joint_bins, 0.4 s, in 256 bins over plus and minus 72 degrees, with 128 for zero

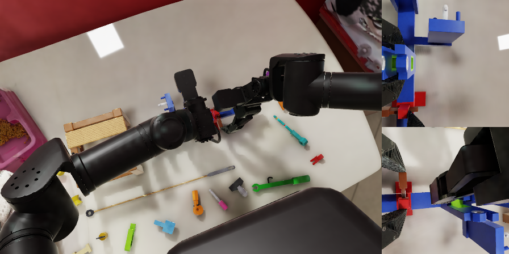R joints -52 -53 86 -106 -22 34 31, 367 -136 80, 6 42 -91, 100 -5 4, 58. L joints -57 16 -93 -88 124 9 73, 385 -49 89, 26 -1 -96, -3 -100 0, 36. Camera 168 29 942, 23 -8 -97, -33 -94 0

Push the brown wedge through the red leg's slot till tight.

128 128 128 128 128 128 128 195 128 128 128 128 128 128 128 0
